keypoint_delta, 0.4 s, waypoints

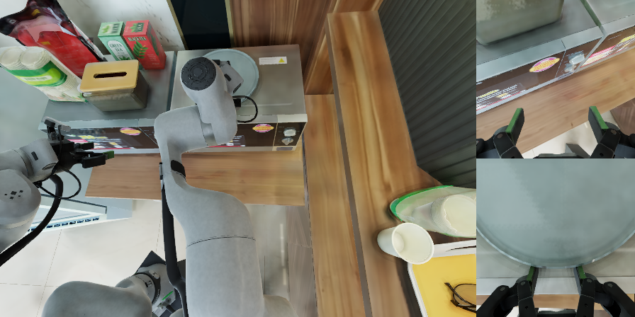R -108 647 409, -2 94 35, 100 2 0, 50. L -492 626 266, 35 78 52, 91 -13 -40, 86. Camera 956, -7 94 33, 100 8 0

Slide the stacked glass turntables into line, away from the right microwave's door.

R510454444486491527526488525 L500500502494502502502500498
